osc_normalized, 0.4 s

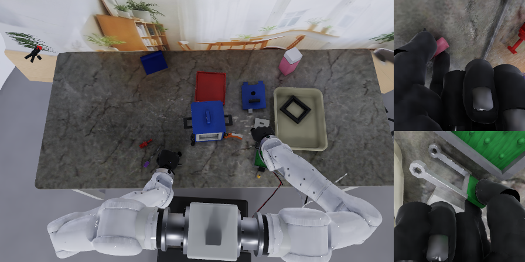R 395 -211 24, -9 28 -96, -97 20 15, 5, tips 0 -138 205, 3 -141 190, -25 -123 111, 3 -113 108, 6 -116 93. L 282 166 9, 0 -17 -98, 100 -2 1, 8, tips 25 145 192, 31 157 180, -4 137 98, 19 125 96, 23 129 78. Camera -14 32 1277, 34 2 -94, 4 -100 0

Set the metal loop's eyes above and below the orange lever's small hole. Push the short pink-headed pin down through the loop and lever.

[0.000, 0.000, 0.000, 0.000, 0.000, 0.000, 1.00, 0.000, 0.000, 0.000, 0.000, 0.000, 0.000, 0.000, 0.000, 0.000, 0.000, 0.000, 0.000, 0.000, 0.000, 0.000, -0.006, 0.004, 0.022, -0.006, 0.005, -0.004, 1.00, 0.000, 0.000, 0.000, 0.000, 0.000, 0.000, 0.000, 0.000, 0.000, 0.000, 0.000, 0.000, 0.000, 0.000, 0.000]
